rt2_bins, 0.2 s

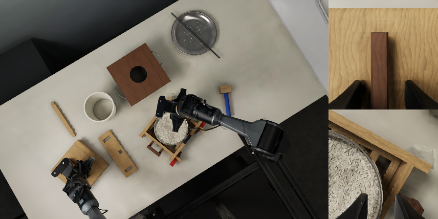R 319 -46 121, 13 14 -98, 73 -68 0, 24. L 327 401 61, 35 10 -93, 32 -95 2, 39. Camera 247 52 1331, 8 -5 -100, -52 -86 0

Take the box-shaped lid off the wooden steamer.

0 128 128 121 129 128 128 195 128 127 128 126 128 128 153
